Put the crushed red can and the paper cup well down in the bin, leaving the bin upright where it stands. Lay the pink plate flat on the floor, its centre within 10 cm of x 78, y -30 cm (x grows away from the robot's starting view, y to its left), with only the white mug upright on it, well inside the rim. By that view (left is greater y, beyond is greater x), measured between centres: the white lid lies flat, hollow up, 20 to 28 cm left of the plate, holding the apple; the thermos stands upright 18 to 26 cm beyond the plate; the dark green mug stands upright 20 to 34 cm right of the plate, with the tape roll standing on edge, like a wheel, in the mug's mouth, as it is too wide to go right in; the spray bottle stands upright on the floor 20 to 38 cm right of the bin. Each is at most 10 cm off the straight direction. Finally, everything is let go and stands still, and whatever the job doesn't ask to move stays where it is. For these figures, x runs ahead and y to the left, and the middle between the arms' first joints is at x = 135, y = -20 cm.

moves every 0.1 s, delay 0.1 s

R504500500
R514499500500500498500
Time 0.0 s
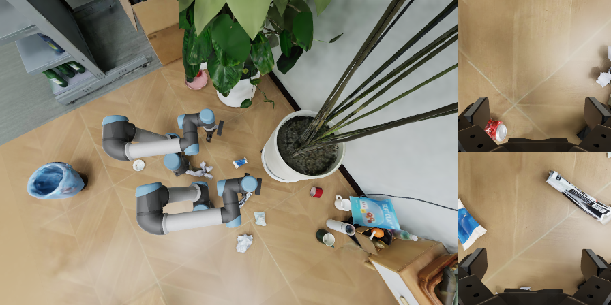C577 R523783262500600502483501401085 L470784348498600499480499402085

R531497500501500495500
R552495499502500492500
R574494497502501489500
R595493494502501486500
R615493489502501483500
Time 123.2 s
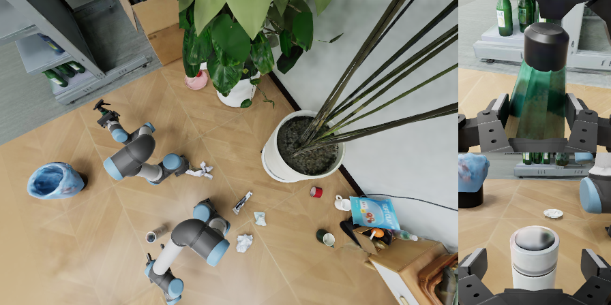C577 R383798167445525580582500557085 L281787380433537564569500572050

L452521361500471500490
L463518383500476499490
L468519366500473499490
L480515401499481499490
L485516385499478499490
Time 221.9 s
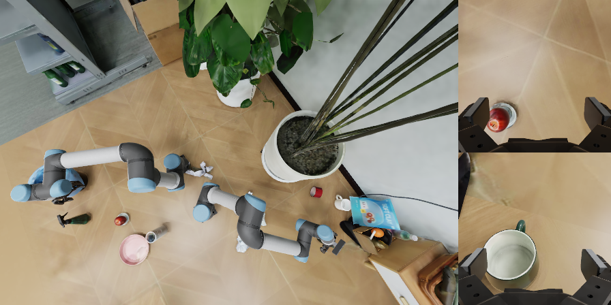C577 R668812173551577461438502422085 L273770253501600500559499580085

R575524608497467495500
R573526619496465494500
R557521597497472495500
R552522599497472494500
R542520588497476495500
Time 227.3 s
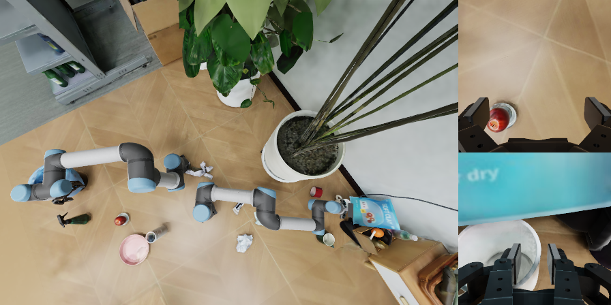C577 R713836220571570488483500402026 L273770253501600500559499580085

R504502496
R504502496
R504502496
R503502496
R502501496
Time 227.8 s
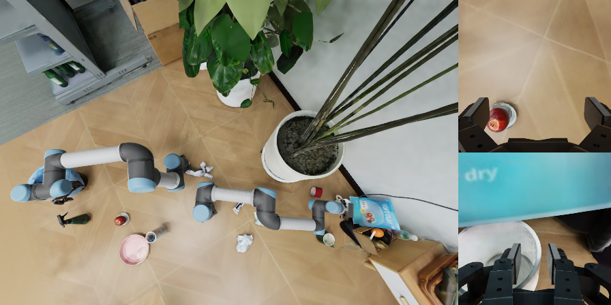C577 R714837220571570488483500402026 L273770253501600500559499580085

R501500496
R501500496
R500500496
R500500497
R500500497
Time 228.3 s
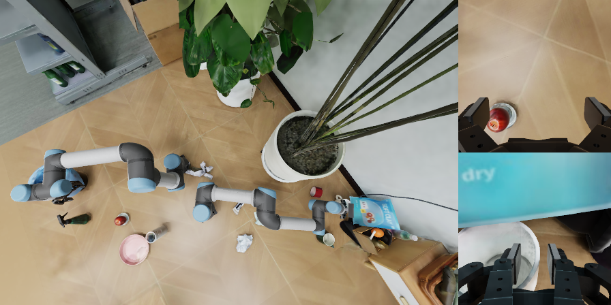C577 R715837219571570488482500402026 L273770253501600500559499580085

R500500498
R500500498
R500500498
R500499498
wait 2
R500500499500500500474
R500500499500500500474
R500500500500500500474
hold
R500499500500500500484
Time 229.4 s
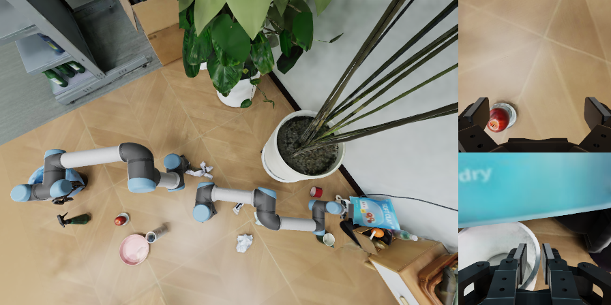C577 R715837219571569488482500402012 L273770253501600500559499580085

R500500500500500500488
R500500500500500500488
R500500500500500500488
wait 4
R498498500
R496497500
R490496500
R484496500
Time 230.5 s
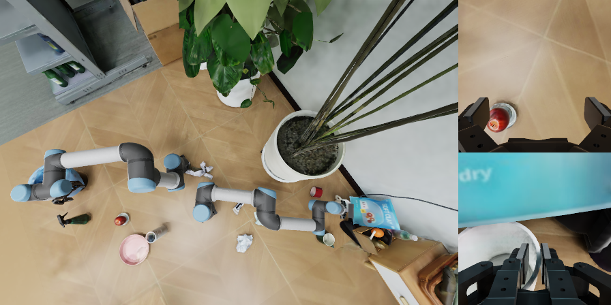C577 R714837219571569488482500402012 L273770253501600500559499580085

R480496500
R477495499
R480495499
R472482491500501500490
R464469484500502500490
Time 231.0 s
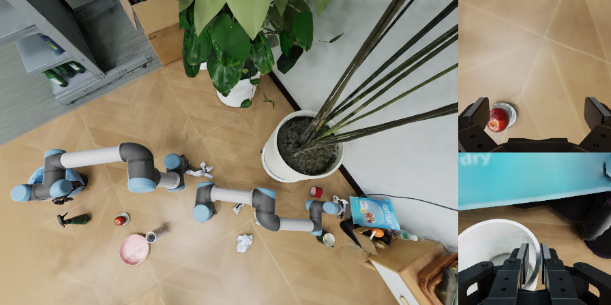C577 R709837219571570488482500402012 L273770253501600500559499580085

R455457476500503500490
R450447472500504499490
R447441469500505499490
R445439468499505499490
R444438467499505499490
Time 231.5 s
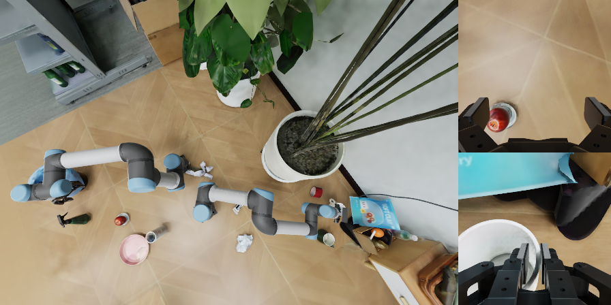C577 R694825211569570485479500402012 L273770253501600500559499580085

R457450475499504499490
R457450475500504499490
R456449474500504498490
R452446471500505498490
R461455477500504498490
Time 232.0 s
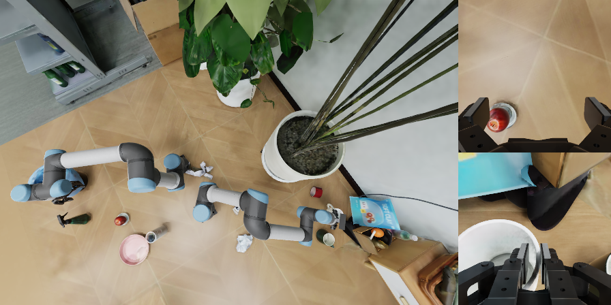C577 R680812203569570482474500403012 L273770253501600500559499580085

R472466484500503499490
R484477491
R492485496
R496489498
R498491499
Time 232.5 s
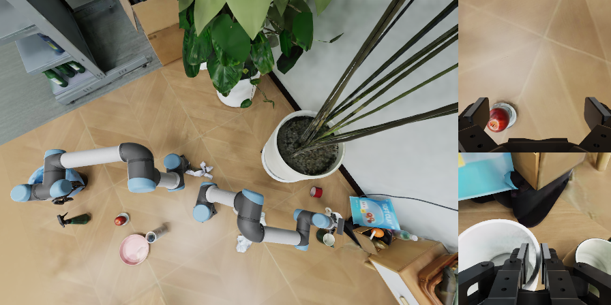C577 R674805199568570480472500404012 L273770253501600500559499580085

R498492499
R499493500
R499495500
R500497500
R500498500
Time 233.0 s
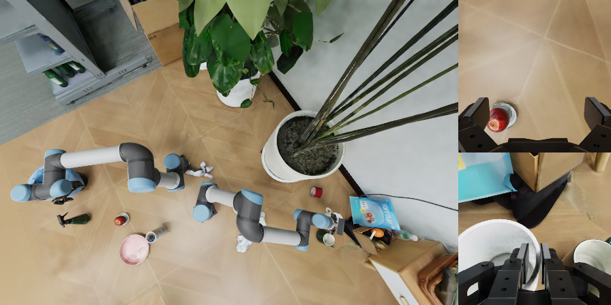C577 R673804199569570480472500404012 L273770253501600500559499580085

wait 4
R495497493500502500490
R482494472501508501490
R459490441503518503490
R429485406505530504490
R435487416505527504490
R406485394506536505490
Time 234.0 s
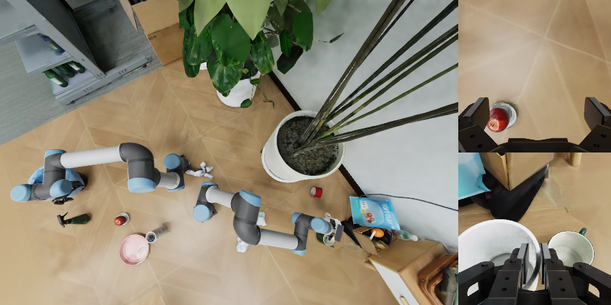C577 R663801183563572471457502410012 L273770253501600500559499580085

R426489420505528504490
R390487400506538505490
R412490424505530504490
R370489405505542504490
R396492428504533503490
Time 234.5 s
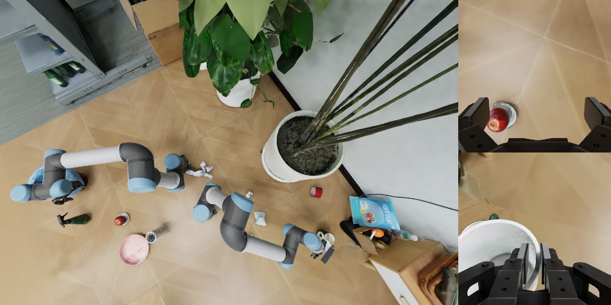C577 R635796156547577456429504430012 L273770253501600500559499580085

R352492415504546504490
R382495438503536503490
R337497432503548503490
R372499452502537503490
R403500467501528502490
